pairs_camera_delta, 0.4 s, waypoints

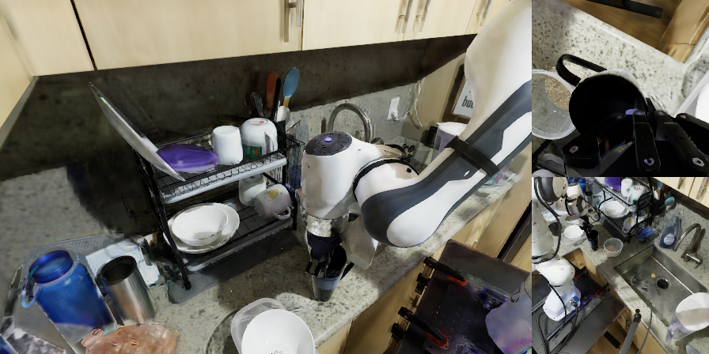R 132 220 603, 10 80 59, -52 55 -65, 8. Camera 803, -2 -85 -52

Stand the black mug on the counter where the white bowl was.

position x=+1 y=+1 z=+0 rotation rx=-0.5 ry=+0.0 rz=+0.0 grip=+19
